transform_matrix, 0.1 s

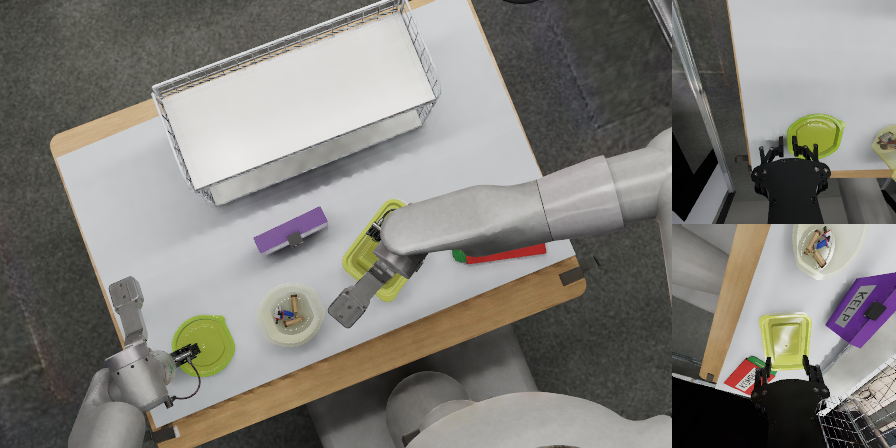R 304 -22 114, 0 1 -100, 87 50 0, 58. L 276 382 20, 1 0 -100, 6 -100 1, 16. Camera 285 88 1378, 7 -3 -100, -38 -92 0
right matrix: -0.500 0.866 -0.001 0.304 0.866 0.500 0.011 -0.022 0.010 0.005 -1.000 0.114; gripper: 0.058
left matrix: 0.998 0.061 0.014 0.276 0.061 -0.998 -0.005 0.382 0.014 0.006 -1.000 0.020; gripper: 0.016

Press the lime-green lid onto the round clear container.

right matrix: -0.500 0.866 -0.001 0.304 0.866 0.500 0.010 -0.022 0.009 0.004 -1.000 0.114
left matrix: 0.998 0.060 0.008 0.273 0.060 -0.998 -0.002 0.382 0.007 0.003 -1.000 0.019; gripper: 0.010
